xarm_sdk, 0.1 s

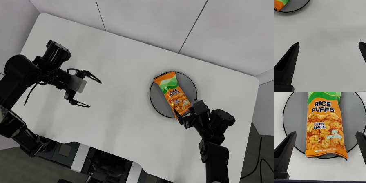R 378 -247 111, 55 53 -64, 69 -72 -1, 95. L 291 113 208, -4 -77 -64, -100 5 0, 95. Camera 236 -80 844, 18 6 -98, 33 -95 0
right.set_servo_cartesian([377.5, -247.3, 111.3, -179.4, -49.9, 43.2])
right.set_gripper_position(841)
left.set_servo_cartesian([291.5, 113.4, 208.3, -180.0, -50.2, -93.2])
left.set_gripper_position(842)

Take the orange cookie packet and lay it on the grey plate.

finish()
